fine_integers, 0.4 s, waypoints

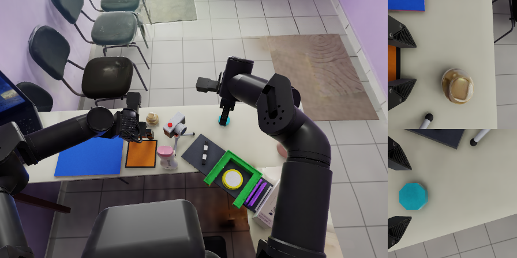R 569 -222 53, 0 0 -100, 95 -31 0, 71. L 505 129 13, 25 -1 -97, -4 -100 0, 50. Camera 81 -72 919, 45 -2 -89, -4 -100 0
56868,-22166,5303,25424,18453,-77,7148,50477,12887,1324,31148,-599,3898,4991

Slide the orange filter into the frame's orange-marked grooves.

56869,-22165,5303,25420,18453,-78,7232,48566,13045,1174,31176,-299,3847,4962
